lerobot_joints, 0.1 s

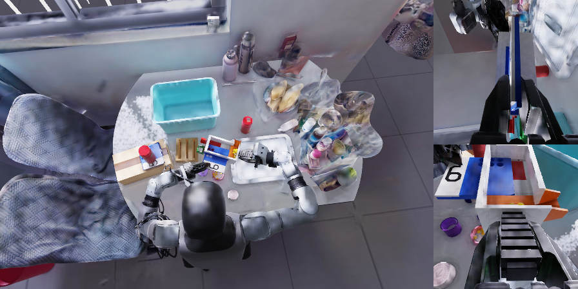R joints -29 -78 22 1 62 -1 59, 286 -143 171, 32 88 -35, 94 -34 -1, 22. L joints -29 40 -9 -14 33 -48 -32, 252 0 179, 30 -95 -12, 3 14 -99, 8. Camera -21 -20 1068, 37 -2 -93, -8 -100 -1
{"right_j1.pos": -29.0, "right_j2.pos": -77.6, "right_j3.pos": 21.6, "right_j4.pos": 0.7, "right_j5.pos": 62.0, "right_j6.pos": -1.4, "right_j7.pos": 59.4, "right_grip.pos": 27, "left_j1.pos": -28.5, "left_j2.pos": 39.7, "left_j3.pos": -9.1, "left_j4.pos": -14.4, "left_j5.pos": 32.8, "left_j6.pos": -47.9, "left_j7.pos": -31.5, "left_grip.pos": 10}

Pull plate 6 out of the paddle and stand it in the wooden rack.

{"right_j1.pos": -28.9, "right_j2.pos": -77.6, "right_j3.pos": 21.6, "right_j4.pos": 0.7, "right_j5.pos": 62.0, "right_j6.pos": -1.4, "right_j7.pos": 59.4, "right_grip.pos": 0, "left_j1.pos": -26.7, "left_j2.pos": 40.7, "left_j3.pos": -8.3, "left_j4.pos": -16.1, "left_j5.pos": 32.2, "left_j6.pos": -48.5, "left_j7.pos": -31.6, "left_grip.pos": 5}
